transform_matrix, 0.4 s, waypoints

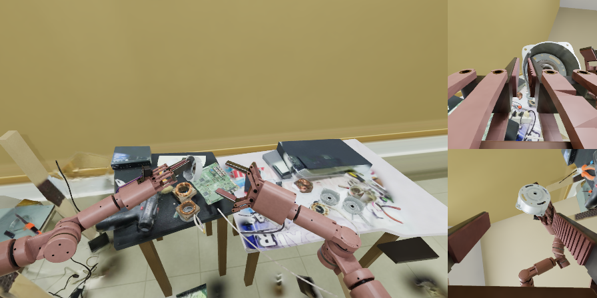R 448 4 284, 44 89 16, -28 30 -91, 80. L 518 112 262, 56 -82 15, -82 -50 29, 11. Base. Camera 55 -2 700, 77 0 -63, 0 -100 0
right matrix: 0.856 -0.278 0.436 0.448 -0.354 0.300 0.886 0.004 -0.377 -0.913 0.158 0.284; gripper: 0.080
left matrix: 0.160 -0.815 0.556 0.518 0.283 -0.502 -0.817 0.112 0.946 0.289 0.150 0.262; gripper: 0.011
base: 0.000 0.000 0.000

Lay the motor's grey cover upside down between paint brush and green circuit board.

right matrix: 0.853 -0.280 0.441 0.443 -0.359 0.299 0.884 -0.009 -0.379 -0.912 0.155 0.302; gripper: 0.081
left matrix: 0.198 -0.769 0.608 0.526 0.254 -0.559 -0.789 0.116 0.947 0.311 0.084 0.255; gripper: 0.000
base: 0.000 0.000 -0.001
